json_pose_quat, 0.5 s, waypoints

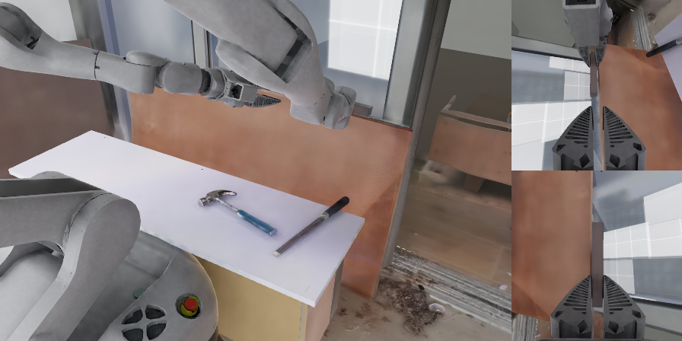R 732 -355 286, 93 11 -36, 37 -5 93, 25. L 658 -174 313, 86 -38 -35, -35 7 -93, 24. Camera -325 -687 747, 73 43 -52, 51 -86 0
{"right": {"position": [0.732, -0.355, 0.286], "rotation": [0.355, 0.578, 0.590, 0.438], "gripper": 0.025}, "left": {"position": [0.658, -0.174, 0.313], "rotation": [0.295, -0.474, 0.670, -0.489], "gripper": 0.024}}

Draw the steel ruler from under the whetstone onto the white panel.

{"right": {"position": [0.720, -0.346, 0.287], "rotation": [0.343, 0.567, 0.594, 0.457], "gripper": 0.022}, "left": {"position": [0.657, -0.174, 0.310], "gripper": 0.023}}
